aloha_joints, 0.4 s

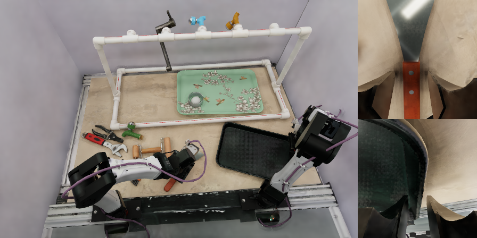R joints -39 106 64 -59 7 -19, 159 -480 24, -24 2 -97, -34 -94 6, 24. L joints -66 88 43 -20 -12 -23, 141 41 22, 35 -28 -89, -65 -76 -1, 46. Camera -155 42 971, 51 -2 -86, -7 -100 -2
[-1.158, 1.535, 0.751, -0.357, -0.214, -0.396, 0.51, -0.686, 1.858, 1.114, -1.024, 0.127, -0.328, 0.27]

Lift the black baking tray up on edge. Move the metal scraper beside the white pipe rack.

[-1.156, 1.536, 0.751, -0.356, -0.208, -0.390, 0.46, -0.686, 1.858, 1.114, -1.024, 0.127, -0.328, 0.23]
